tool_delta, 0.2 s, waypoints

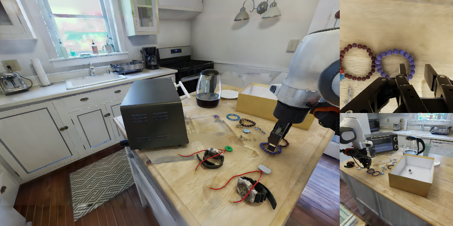R 344 340 367, -3 100 5, -77 1 -64, 33. Camera 382, -3 47 88, 100 6 0

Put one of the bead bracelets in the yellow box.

R491502514499501500499
